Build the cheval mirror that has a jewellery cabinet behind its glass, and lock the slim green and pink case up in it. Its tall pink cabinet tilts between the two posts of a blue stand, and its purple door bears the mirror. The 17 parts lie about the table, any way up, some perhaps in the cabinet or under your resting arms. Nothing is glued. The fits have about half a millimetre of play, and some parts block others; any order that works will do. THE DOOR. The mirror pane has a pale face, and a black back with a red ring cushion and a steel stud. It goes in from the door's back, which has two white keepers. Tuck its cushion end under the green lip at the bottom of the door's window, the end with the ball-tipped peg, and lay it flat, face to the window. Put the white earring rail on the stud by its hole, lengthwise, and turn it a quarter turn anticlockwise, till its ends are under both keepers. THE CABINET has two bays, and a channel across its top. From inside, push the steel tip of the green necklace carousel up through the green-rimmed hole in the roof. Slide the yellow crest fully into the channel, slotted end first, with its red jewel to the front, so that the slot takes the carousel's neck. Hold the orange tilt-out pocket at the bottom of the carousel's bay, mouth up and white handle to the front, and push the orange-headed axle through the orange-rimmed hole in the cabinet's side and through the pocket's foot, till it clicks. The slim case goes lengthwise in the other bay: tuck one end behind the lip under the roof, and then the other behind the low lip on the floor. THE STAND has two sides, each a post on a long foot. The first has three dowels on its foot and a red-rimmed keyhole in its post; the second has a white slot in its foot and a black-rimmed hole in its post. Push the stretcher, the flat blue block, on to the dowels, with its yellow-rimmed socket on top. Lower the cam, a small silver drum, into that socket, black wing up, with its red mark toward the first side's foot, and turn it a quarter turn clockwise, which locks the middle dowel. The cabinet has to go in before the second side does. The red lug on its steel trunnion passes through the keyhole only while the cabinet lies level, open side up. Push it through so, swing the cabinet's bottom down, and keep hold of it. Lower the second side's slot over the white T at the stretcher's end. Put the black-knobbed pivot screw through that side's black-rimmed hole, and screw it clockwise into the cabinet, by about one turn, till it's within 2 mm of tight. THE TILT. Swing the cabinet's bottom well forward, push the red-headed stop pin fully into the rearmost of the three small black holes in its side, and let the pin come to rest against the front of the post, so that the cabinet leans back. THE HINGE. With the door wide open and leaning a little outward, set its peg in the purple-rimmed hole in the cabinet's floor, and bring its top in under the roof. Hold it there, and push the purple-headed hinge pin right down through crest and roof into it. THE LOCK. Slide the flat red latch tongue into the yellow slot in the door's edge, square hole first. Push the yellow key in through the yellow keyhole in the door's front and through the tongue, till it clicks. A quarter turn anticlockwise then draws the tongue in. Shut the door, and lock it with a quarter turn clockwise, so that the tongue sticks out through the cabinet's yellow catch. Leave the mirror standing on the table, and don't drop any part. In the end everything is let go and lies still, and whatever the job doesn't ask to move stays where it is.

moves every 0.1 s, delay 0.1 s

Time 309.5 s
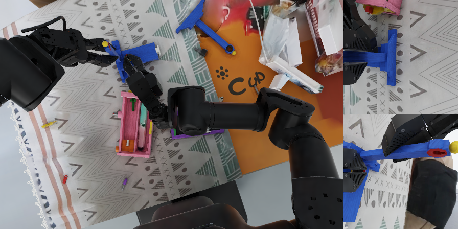C588 R463695300459551576587499548005e574655242 L455679300549586513473501596020e397585220

R498501500499519500495 L502500500
R498501501500519501495 L503500500
R499501501500519501495 L503500500
R499501501499511501495 L502500500
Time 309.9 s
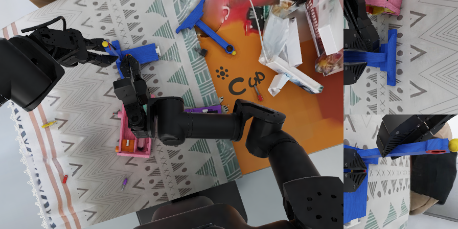C588 R463695300481550584597499523005e561660236 L455679300549586513473501596020e397585220

R499501502499503501495e493503493 L503500500
R499501502e499502496 L503500500
R499501502 L502500500
R499501502 L503500500
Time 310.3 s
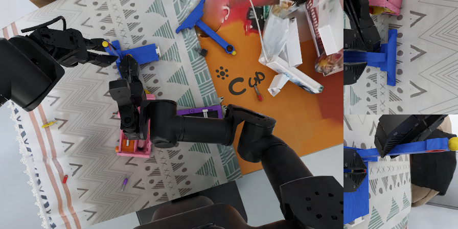C588 R463695300483550585598499520005e557661234 L455679300549586513473501596020e397585220

R499501502 L503500500
R499501502 L502500500
R499501502 L502500500
R499501502 L503500500
R499501502 L503500500
R499501502 L502500500
L502500500
L503500500
R500500501 L503500500
R500500500500499500495 L502500500
R500500500500499500514 L502500500
R500500500500500500510 L503500500
R500500500500500500507 L503500500
L502500500
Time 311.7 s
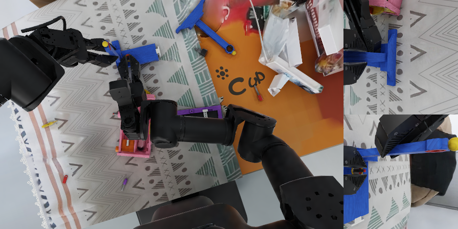C588 R464695300483550585598499520013e558661234 L455679300549586513473501596020e397585220

L502500500
L503500500
R501496492 L503500500
R502491485 L502500500
R505485476 L503500500
R508481471e506508482 L503500500
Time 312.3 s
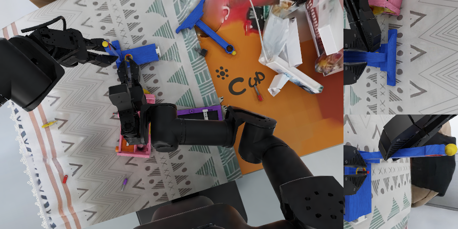C588 R464692294483550585598498520013e559662232 L455679300549586513473501596020e397585220

R505488481e504507484 L502500500
R503496495 L502500500
R502497504 L503500500
R502497503 L503500500
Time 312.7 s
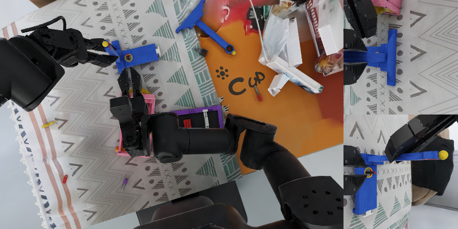C588 R465690289482551584598499521013e560664228 L455679300549586513473501596020e397585220

R502497503 L502500500
R502497503 L502500500
R502497503 L503500500
R502497503 L503500500
R501498503 L502500500
R501499502 L502500500
L503500500
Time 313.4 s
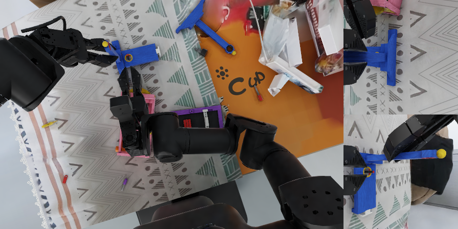C588 R465689289483550585598499521013e561663230 L455679300549586513473501596020e397585220

L503500500
L502500500
R502491496500493496500 L502500500
R503483492501486492500 L503500500
R504477492502484491500 L503500500
R504479490501483490500e515496508 L502500500
R504481490501483491500e513497504 L502500500
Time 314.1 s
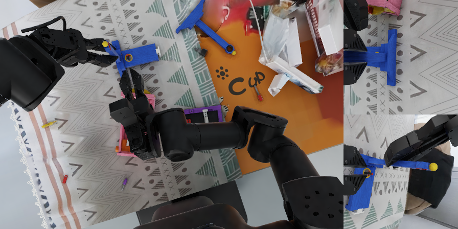C588 R466682285471553580589485542013e566661235 L455679300549586513473501596020e397585220

R505484490500484492500 L503500500
R505487491501484491500 L503500500
R504486492502483491500 L502500500
R504489491501483490506e504494509 L502500500
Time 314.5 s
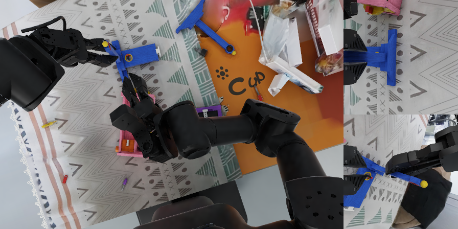C588 R468677280460557571574474562013e570658239 L455679300549586513473501596020e397585220

R504489492501483490506e500495507 L503500500
R503491490500484491508 L503500500
R503490492501484491506 L502500500
R504491493502484491507 L502500500
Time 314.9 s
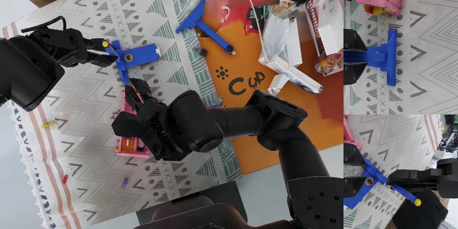C588 R469675275452564560551465578022e571654245 L455679300549586513473501596020e397585220

R504492493502484491505e506473532 L503500500
R504494492501483491506e507468536 L503500500
R505494493502483490500 L502500500
R505495492502483490500 L502500500
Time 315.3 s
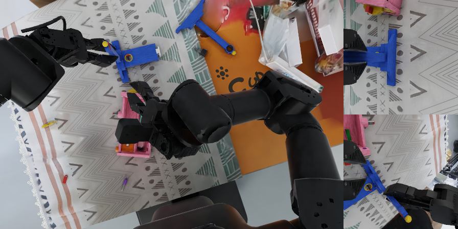C588 R471672270448570549526459587028e573644256 L455679300549586513473501596020e397585220

R504497491501483490500e500468527 L503500500
R505498492501484490500e500465527 L503500500
R505497493502483490500 L502500500
R505498491502483490500 L502500500
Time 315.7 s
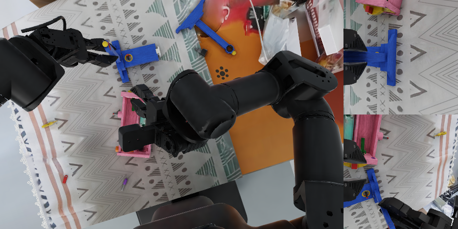C588 R473672266448578535496457590029e572632266 L455679300549586513473501596020e397585220

R503497491502483491500e498463520 L503500500
R504498491502483490500e500458520 L503500500
R506498493503483490500 L502500500
R505500492502483491500 L502500500
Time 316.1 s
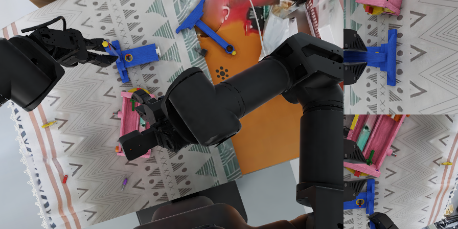C588 R474672261452585523469459585029e571618272 L455679300549586513473501596020e397585220

R506501491502483491500 L503500500
R506503490502483490500e500446512 L503500500
R507504491502483489500e497443510 L502500500
R508504495503483489500 L502500500
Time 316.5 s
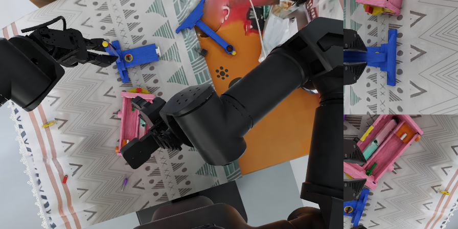C588 R476673256460591512443465574029e570602276 L455679300549586513473501596020e397585220

R507505493502483490500 L503500500
R507507490502483490500 L503500500
R507508491502483489500 L502500500
R507509491501483489500 L502500500
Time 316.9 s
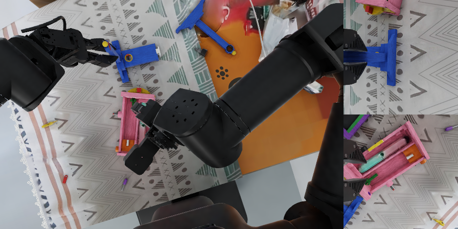C588 R478676251471596505422473556029e567587277 L455679300549586513473501596020e397585220

R506509493501484490500 L503500500
R507511492501484490500 L503500500
R506513492501483490500 L502500500
R506515492501484490500 L502500500
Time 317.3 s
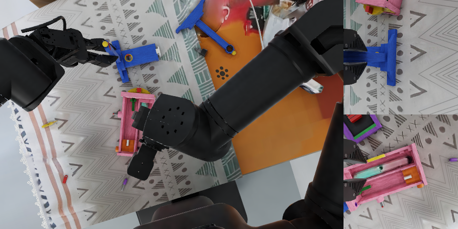C588 R480680247484599500407485535029e560579276 L455679300549586513473501596020e397585220

R506515494502487491500 L503500500
R505513495501490493500 L503500500
R503510496500492495500e489503500 L502500500
R503508498500494496500 L502500500
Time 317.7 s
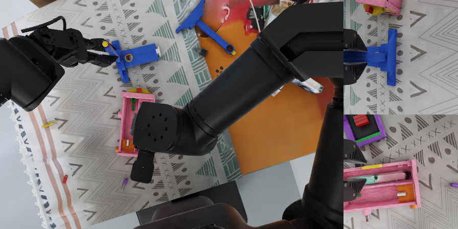C588 R481684245493600500402494519029e553576275 L455679300549586513473501596020e397585220

R503508496500495496500 L503500500
R502507496500495496500 L503500500
R502507496500495497500 L502500500
R502507498500495497500 L502500500
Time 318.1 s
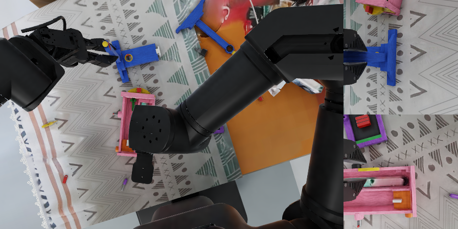C588 R482687243498600499401498512029e551577275 L455679300549586513473501596020e397585220

R503506498500496497500e497508501 L503500500
R502503500e500508502 L503500500
R501501498 L502500500
L502500500
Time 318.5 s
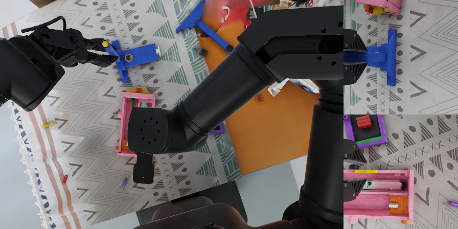C588 R483688242500600499400500508029e549579275 L455679300549586513473501596020e397585220

L503500500
L502500500
L502500500
L502500500
L503500500
L503500500
L502500500
L502500500
L503500500
L502500500
R500514500501500500496 L502500500
R500528500 L502500500
R502530498500500499495 L502500500
R501525499e498525502 L503500500
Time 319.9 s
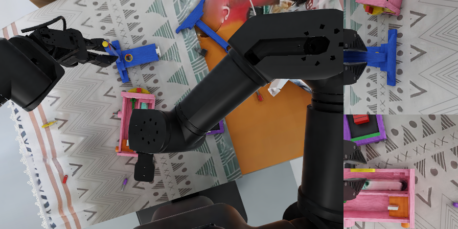C588 R483696242500600500400500509025e548583276 L455679300549586513473501596020e397585220

R500519500e501524502 L502500500
R501517498 L502500500
R501509500 L502500500
R500504500 L502500500
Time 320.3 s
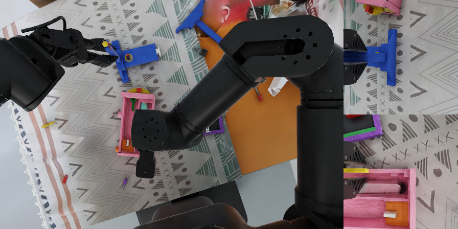C588 R483702242501600500400501509024e547590276 L455679300549586513473501596020e397585220

R499501500500500500476 L502500500
R499501500500500500476 L502500500
R499501501500500500484 L502500500
R500501500500500500493 L502500500
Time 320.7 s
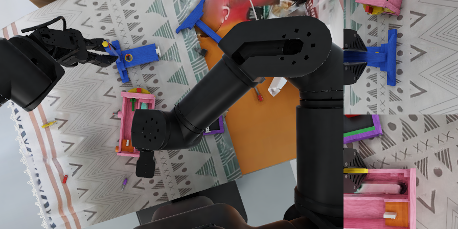C588 R483702242501600500400501509007e547590276 L455679300549586513473501596020e397585220

R500501500500500500493 L502500500
R500501500500500500493 L502500500
R500492500 L503500500
R500484500 L502500500
R498477501 L502500500
R496475503e510494501 L502500500
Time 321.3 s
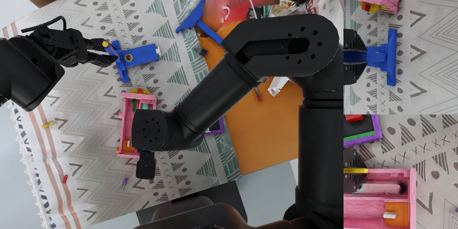C588 R484697242502600499400502509007e548588276 L455679300549586513473501596020e397585220

R496484502e508499501 L502500500
R495494501 L502500500
R498498500 L502500500
R498498501 L502500500
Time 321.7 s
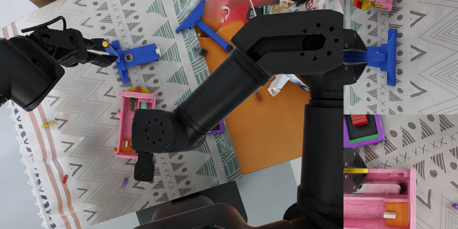C588 R483694242501600499400501509007e551587277 L455679300549586513473501596020e397585220

R498498501 L502500500
R497498501 L502500500
R497498501 L502500500
R497498501 L502500500
R497498501 L502500500
R497498501 L502500500
R498499501 L502500500
L502500500
L502500500
L502500500
R512489513499498501493 L502500500
R525478525497497502493 L502500500
R528473538496498503493 L502500500
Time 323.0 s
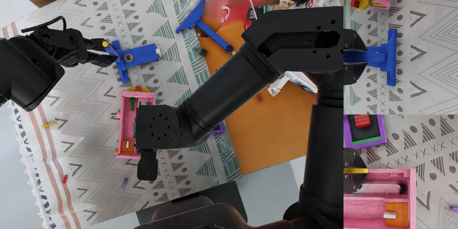C588 R487689246500600497400500506007e559584276 L455679300549586513473501596020e397585220

R523472540496497503493 L502500500
R517472544497497503493 L502500500
R512472546498496503493e538498492 L502500500
R509477542499496503493e527503494 L502500500
